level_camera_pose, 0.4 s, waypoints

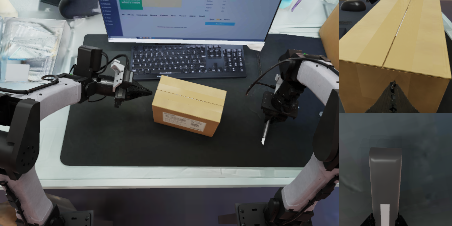R 328 784 308, -6 98 -19, 94 -1 -34, 15. L -56 685 353, 98 20 -7, -8 0 -100, 0. Camera 813, 1 92 39, 100 -1 0
R582696327494598481594499466015 L486671338598520493492500400000

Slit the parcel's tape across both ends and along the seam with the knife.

R582698328494598482594500466000 L486671338598520493492501400000
